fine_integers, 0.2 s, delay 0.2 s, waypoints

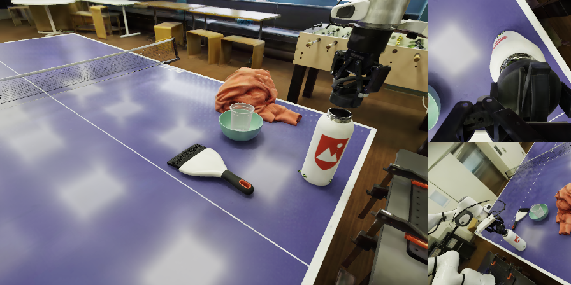R 385 -39 272, 0 0 -100, -78 63 0, 68. Camera 328 588 506, 48 -65 -58, -79 -61 2
38480,-3945,27214,-13516,28330,14,6774

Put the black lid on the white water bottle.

38480,-3945,24714,-13518,28391,-5,2816
